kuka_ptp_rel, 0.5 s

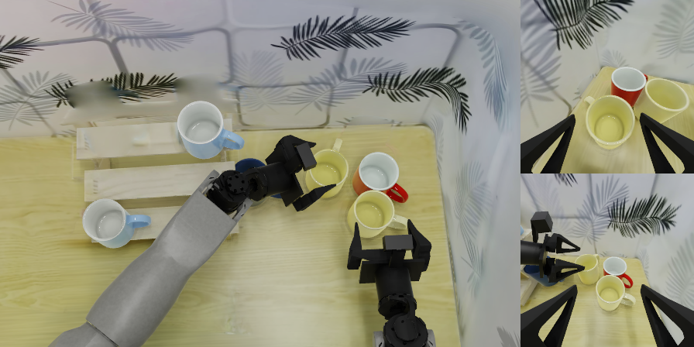R joints 32 -4 -3 125 -3 -27 0, 436 -258 206, 92 -2 -40, -1 -100 3, 89. L joints 23 15 -48 -76 13 14 31, 578 -165 120, 30 -85 -43, -94 -33 0, 89. Camera 252 -27 1292, 26 -2 -96, -5 -100 0

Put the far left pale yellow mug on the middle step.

R: GRIP(89.2)
L: PTP_REL {A1 0.69, A2 -2.45, A3 -1.16, A4 4.92, A5 -0.62, A6 -2.89, A7 -0.63}
L: GRIP(89.9)
